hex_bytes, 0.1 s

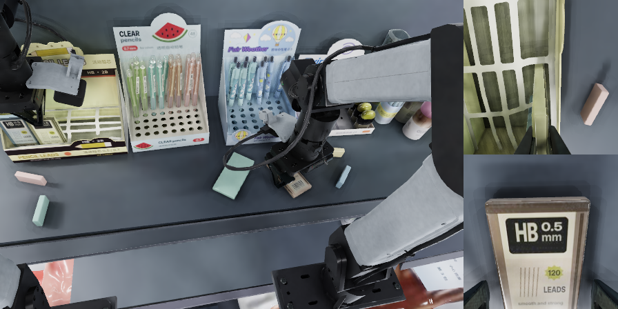R 167 548 344, -2 100 -1, 84 2 55, 67. L -298 452 377, 1 100 0, 16 0 -99, 9. Camera 554, 7 82 57, 100 -9 0

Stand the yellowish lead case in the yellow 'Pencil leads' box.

80080080080080080076C800800800800800800C65
